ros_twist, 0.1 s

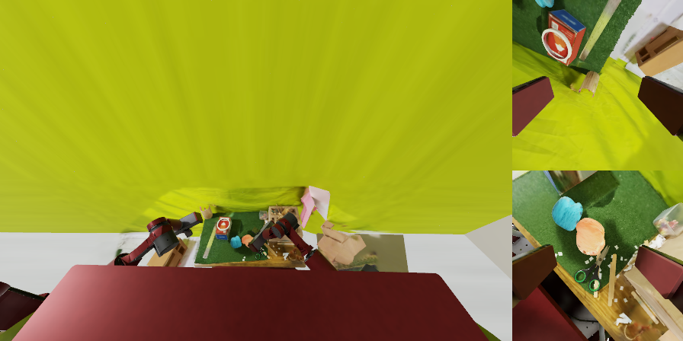R 425 -2 125, 26 31 -91, 77 -64 1, 88. L 435 333 237, 42 0 -91, -45 87 -21, 91. Base. Camera 91 -1 965, 73 1 -68, 2 -100 1

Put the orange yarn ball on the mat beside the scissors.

right_twist: {linear: {x: -0.025, y: -0.088, z: 0.085}, angular: {x: 0.00, y: -0.01, z: -0.03}}
right_gripper: {position: 0.090}
left_twist: {linear: {x: 0.000, y: 0.000, z: 0.000}, angular: {x: 0.00, y: 0.00, z: 0.00}}
left_gripper: {position: 0.092}
cmd_vel: {linear: {x: 0.000, y: 0.000}, angular: {z: 0.00}}
